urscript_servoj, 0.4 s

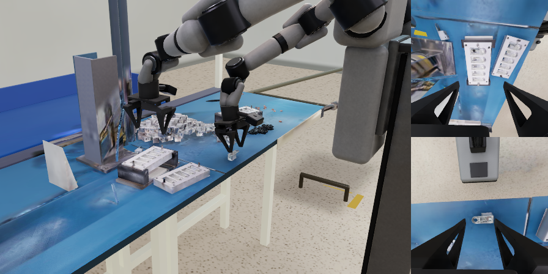R joints -53 17 -79 -71 -36 -36 -63, 361 4 40, -20 0 -98, 4 100 0, 56. L joints -51 48 -57 -92 -13 37 -71, 491 249 146, 0 0 -100, -99 -12 0, 89. Camera -277 1014 537, 56 -75 -36, -80 -60 1
servoj([-0.9302, 0.2921, -1.3845, -1.2424, -0.6198, -0.6238, -1.1072]) # right
rq_move(97) # right
servoj([-0.8897, 0.8373, -0.9965, -1.6130, -0.2199, 0.6480, -1.2374]) # left
rq_move(2) # left

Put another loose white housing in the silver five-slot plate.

servoj([-0.9149, 0.2676, -1.3755, -1.2162, -0.6477, -0.6461, -1.1042]) # right
rq_move(93) # right
